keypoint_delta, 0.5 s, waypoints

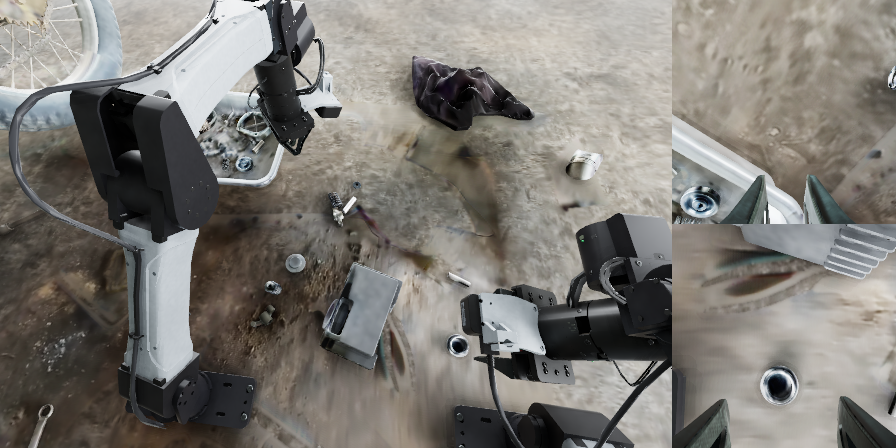R 176 452 51, -50 87 5, 8 -2 100, 54. L -109 459 410, 0 100 1, 50 1 -87, 21. Camera 562, -5 89 45, 100 5 0

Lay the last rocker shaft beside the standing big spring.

R500500500 L587502441510500516498500495
